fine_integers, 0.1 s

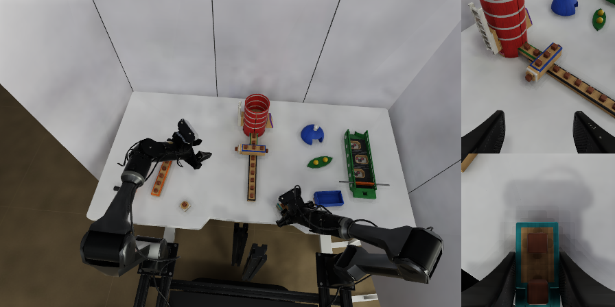R 178 -134 24, 41 28 -87, 57 -82 1, 31. L 303 169 213, 47 -61 -63, -79 -62 1, 55. Camera -149 49 993, 49 3 -87, 7 -100 1
17805,-13420,2357,-27707,-8731,-7375,3108,30267,16850,21329,22834,-11020,10796,5455

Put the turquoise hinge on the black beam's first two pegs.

18303,-12900,5589,-27899,-8314,-7309,0,30262,16850,21328,22838,-11018,10778,5524
